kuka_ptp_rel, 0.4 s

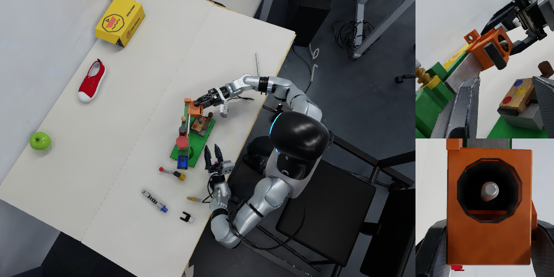R joints -44 -41 30 22 -45 -36 -11, 374 -45 131, 58 82 0, 2 -1 100, 46. L joints -40 79 -81 -17 -8 -39 42, 245 76 137, 64 -76 11, -60 -59 -54, 38. Camera 156 274 1159, 11 -21 -97, -88 -47 0

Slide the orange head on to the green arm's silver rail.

R: PTP_REL {A1 1.42, A2 0.89, A3 0.10, A4 -3.74, A5 -0.12, A6 3.02, A7 1.64}
R: GRIP(0.8)
L: GRIP(38.2)
